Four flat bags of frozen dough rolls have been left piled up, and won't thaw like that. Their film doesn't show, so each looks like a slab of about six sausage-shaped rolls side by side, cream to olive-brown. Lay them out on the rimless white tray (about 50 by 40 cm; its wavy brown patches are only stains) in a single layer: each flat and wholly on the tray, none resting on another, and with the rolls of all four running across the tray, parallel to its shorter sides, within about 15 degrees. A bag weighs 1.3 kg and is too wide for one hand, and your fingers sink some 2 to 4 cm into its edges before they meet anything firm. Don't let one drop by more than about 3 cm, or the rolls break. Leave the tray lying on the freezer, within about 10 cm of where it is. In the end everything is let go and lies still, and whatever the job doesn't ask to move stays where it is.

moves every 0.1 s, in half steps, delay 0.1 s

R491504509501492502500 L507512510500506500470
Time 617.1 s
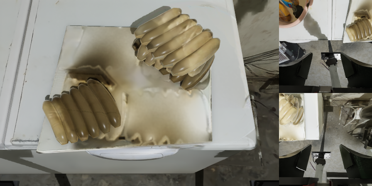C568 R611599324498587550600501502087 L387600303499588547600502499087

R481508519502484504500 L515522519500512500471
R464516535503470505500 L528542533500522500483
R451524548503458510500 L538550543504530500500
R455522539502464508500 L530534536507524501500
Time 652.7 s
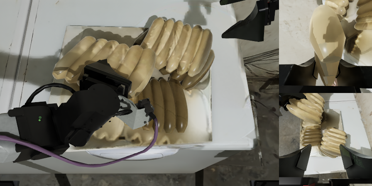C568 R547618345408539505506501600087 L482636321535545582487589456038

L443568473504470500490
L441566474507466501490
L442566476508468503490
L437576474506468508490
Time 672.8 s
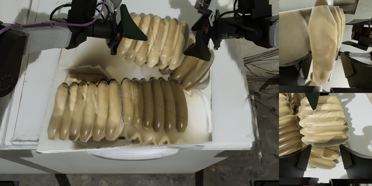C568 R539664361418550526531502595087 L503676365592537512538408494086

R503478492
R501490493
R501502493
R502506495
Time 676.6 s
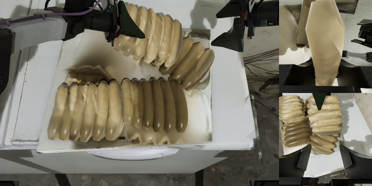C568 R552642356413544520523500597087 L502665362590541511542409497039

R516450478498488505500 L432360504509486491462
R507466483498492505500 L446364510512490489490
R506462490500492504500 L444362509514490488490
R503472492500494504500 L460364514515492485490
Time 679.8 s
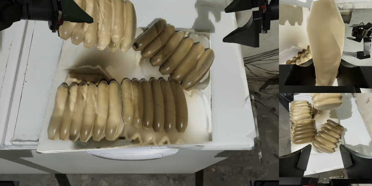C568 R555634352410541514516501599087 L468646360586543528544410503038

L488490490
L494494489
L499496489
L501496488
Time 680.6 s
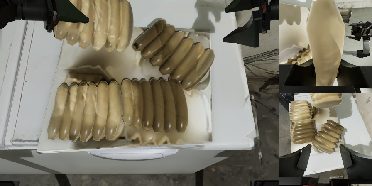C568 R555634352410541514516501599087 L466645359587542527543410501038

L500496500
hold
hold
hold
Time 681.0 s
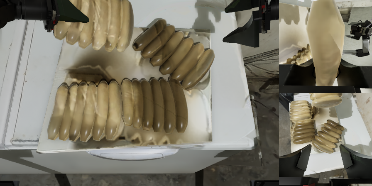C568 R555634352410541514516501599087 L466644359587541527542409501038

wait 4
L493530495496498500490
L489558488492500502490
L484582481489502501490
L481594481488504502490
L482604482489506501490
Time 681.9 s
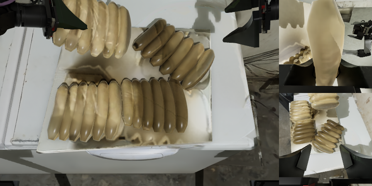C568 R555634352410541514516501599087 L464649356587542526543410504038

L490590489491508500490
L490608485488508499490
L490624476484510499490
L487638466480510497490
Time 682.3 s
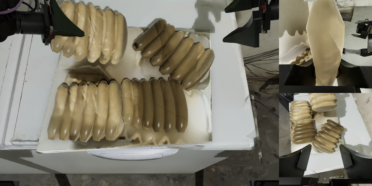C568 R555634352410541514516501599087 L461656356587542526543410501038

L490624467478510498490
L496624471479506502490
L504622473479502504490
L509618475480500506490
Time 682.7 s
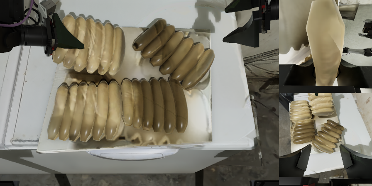C568 R555634352410541514516501599087 L459668354587543523543410504038

L511622469477498508490
L506618468471496513504
L504614464468494517500
L503596467470494520516
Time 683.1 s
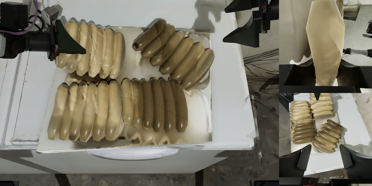C568 R555634352410541514516501599087 L459674354587543524544410503038

L501590468469494527515
L506576477475496526525
L507560487480496526515
L518536500489498522526
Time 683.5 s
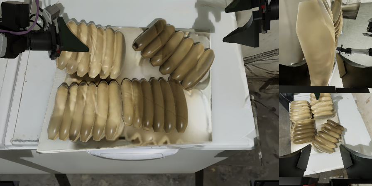C568 R555634352410541514516501599087 L460673355588542524543410499065

L525518509496498518518
L519528506492496520509
L509544500488494520500
L504554495483492520500
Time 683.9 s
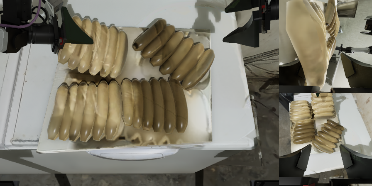C568 R555634352410541514516501599087 L463668357589540523542410492088

L502556495482492521500
L502556495481492519500
L502556495481490519500
L499556494481490519500
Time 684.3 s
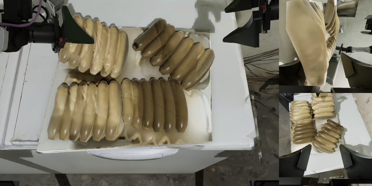C568 R555634352410541514516501599087 L464668357589540523543410491088

L496556493481490519500
L494554492481490516500
L491552491482492514500
L492550489486494512500
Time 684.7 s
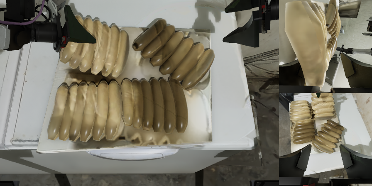C568 R555634352410541514516501599087 L465669358587543524546411493088

L492546489485496510500
L494542488486496507500
L493540486488498506500
L494532485488498504500
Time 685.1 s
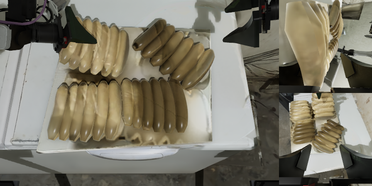C568 R555634352410541514516501599087 L464671358585547525549413496088

L496522484492500502500
L497512486492500502500
L498510488494500501500
L496508488494500501500
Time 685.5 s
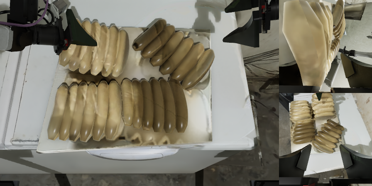C568 R555634352410541514516501599087 L464674358584548524550413497087

L496508488494500501500
L497508490
L497506490
L496504493
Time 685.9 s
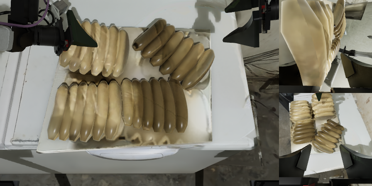C568 R555634352410541514516501599087 L464674357584548524550414498087

L495502496
L495502496
L496500497
L496500497
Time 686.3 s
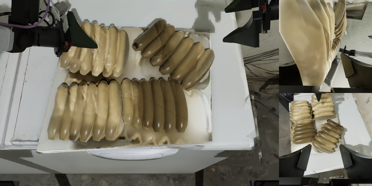C568 R555634352410541514516501599087 L464675356584549523551414499087

hold
L496496502
L496498502
L498496501
L499496503
L499496503
L499496503
hold
L494514501501500506500
L487532500499500516500
L465538502500500522500
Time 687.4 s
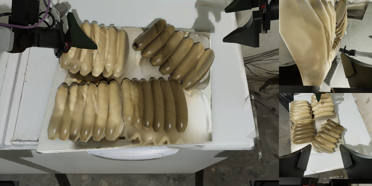C568 R555634352410541514516501599087 L464675356584550522552414500087

L445540506502500526500
L423530513504498521500
L406518519506498515500
L414516520507496514500
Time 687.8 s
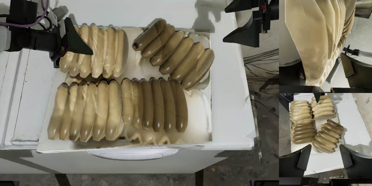C568 R555634352410541514516501599087 L458679354581556520557418501087

L413494518508498511500
L414476513509498509500
L413460511508498507500
L421434512510500506500
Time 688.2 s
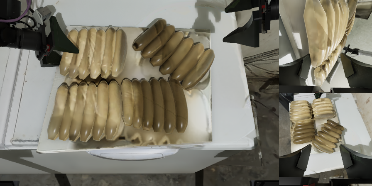C568 R555634352410541514516501599087 L447679354580556520556418504086

L438414512513504507500
L452406507514508506500
L467430501510506506500
L495450507516508514500
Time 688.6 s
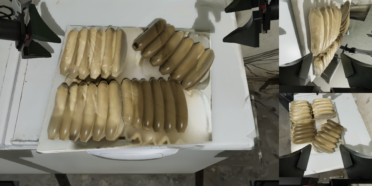C568 R555634352410541514516501599087 L438667357580555523556417503086

L522466516523510522500
L547480530533512528460
L568490539543514534460
L557496545542510532460
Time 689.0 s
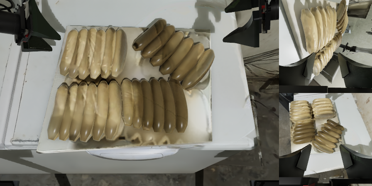C568 R555634352410541514516501599087 L442662357579557521559419496059

R501510497500504500500 L553500558547508534460
R500520496499508498500 L550500571552504534460
R501524493499510498500 L541502571549502533480
R501536493501516497500 L553510567549504533500
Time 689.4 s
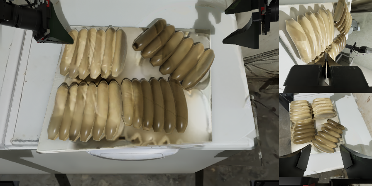C568 R555635351410541515517502598087 L454662359575562523566427481000

R502544495503522496500 L557518570550504535500
R500542496504522498500 L548522570546504532500
R496540502505522497500 L551530572544504533500
R494540505508524498500 L552536574545502535500
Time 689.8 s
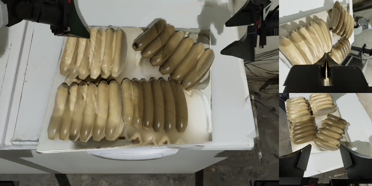C568 R556642348412543521526505596087 L465661363571564529570438466000

R496536505508522498500 L545532569543500531500
R497540504508524498500 L553530567546502532500
R497538508510526497500 L556526572547502534500
R497534508510524497500 L549522576546502532500
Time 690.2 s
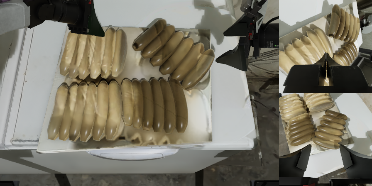C568 R556649346415545529535505593087 L476663367566567534574450454000

R497534508510526497500 L554524573546502532500
R499536507511528499500 L553526572547502534500
R501532506511526499500 L546526566544500533500
R499528507511524499500 L543528561542500532500
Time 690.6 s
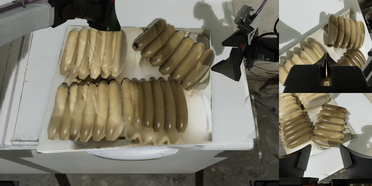C568 R556657343420547538545505589087 L488664373563566540574465443000

R500518513512522498500 L534526557539498532500
R499518512511520499500 L528524558537498528500
R500516509511518499500 L518526552533496528500
R500514509509516500500 L510526545527496526500
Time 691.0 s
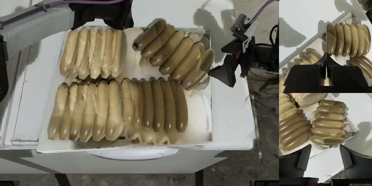C568 R556662342424547544552504585087 L497665378560565547574478436000

R501512506509514500500 L506526542524494524500
R501510506507512501500 L503524537523494522500
R500512504507512501500 L502524535522494520500
R499512503506510499500 L504524534520494521500
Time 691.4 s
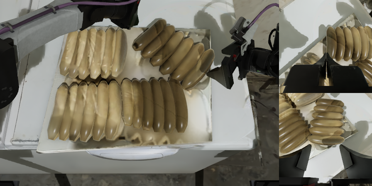C568 R556664343426547549556502583087 L500666380558564550573485434000

R499514503504510500500 L504524534520496521500
R499514503504510500500 L504524534522496520500
R501514502504508500500 L497526529519494519500
R501512502504506500500 L492524527515492517500
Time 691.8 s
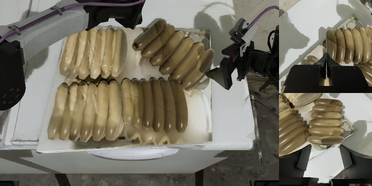C568 R556664343428547551558501581087 L503666381557564551573490432000

R499512503504506500500 L490522528515492515500
R498512501 L490518528515492515500
R500512500 L490518528515492515500
R500510500 L489520526515492515500
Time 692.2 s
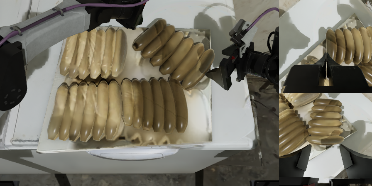C568 R556665342429546553559501580087 L503666382556564552573491432000

R500506504 L489520522511492512500
R500506504 L490512516509494509500
R500506500 L494500514509494504500
L498490513507496501500
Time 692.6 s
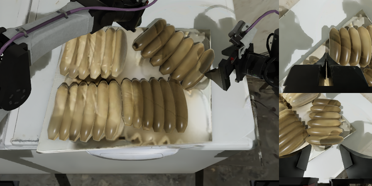C568 R556665343429545554561499579087 L502670383552566555574498433000

L501488511506498499500
L504490507
L505490504
L504492503
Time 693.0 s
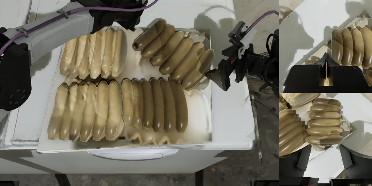C568 R556666343430546554561499579087 L501670384550565557575500434000

L503494501
L502496499
hold
hold
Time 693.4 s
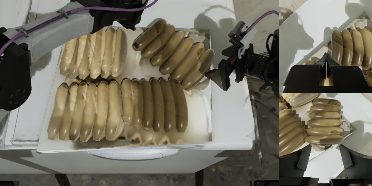C568 R556666343430546554561499579087 L501669385550564558575500434000

R501530497 L504522498
R501560497 L505546497
R502570499 L504558495
R500562504 L502586490
R498546517511498503500 L501604484491500505500
